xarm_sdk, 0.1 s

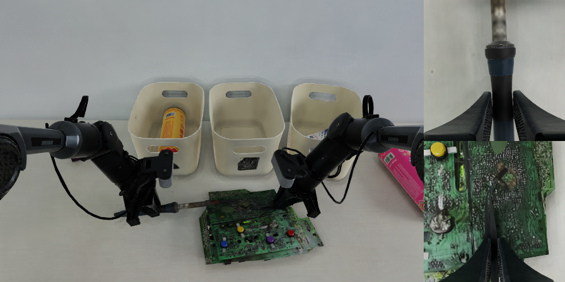R 387 -135 47, -7 48 -87, 99 13 0, 6. L 370 151 50, 2 -33 -95, -100 -4 0, 18. Camera -45 17 624, 74 1 -67, 0 -100 0
right.set_servo_cartesian([386.6, -134.8, 46.7, -179.7, -29.2, 97.5])
right.set_gripper_position(49)
left.set_servo_cartesian([369.6, 150.6, 49.5, -179.8, -19.1, -87.5])
left.set_gripper_position(149)

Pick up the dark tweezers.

right.set_servo_cartesian([387.6, -134.8, 48.6, -180.2, -29.2, 97.6])
right.set_gripper_position(0)
left.set_gripper_position(0)
